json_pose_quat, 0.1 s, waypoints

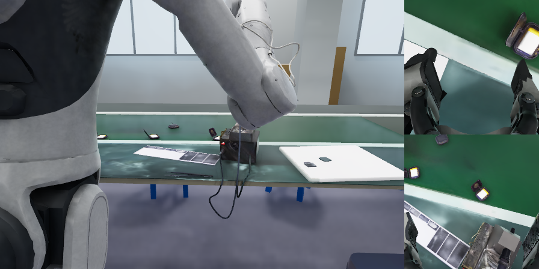R 453 -350 306, 77 22 -60, 26 -97 -3, 121. L 498 216 68, 43 19 -88, 42 -91 0, 77. Camera -515 -322 348, 95 4 -29, 4 -100 0
{"right": {"position": [0.453, -0.350, 0.306], "rotation": [0.070, -0.888, -0.110, -0.441], "gripper": 0.121}, "left": {"position": [0.498, 0.216, 0.068], "rotation": [0.051, -0.948, -0.208, -0.237], "gripper": 0.077}}

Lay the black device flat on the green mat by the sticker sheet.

{"left": {"position": [0.498, 0.226, 0.048], "rotation": [0.053, -0.948, -0.206, -0.238], "gripper": 0.076}}
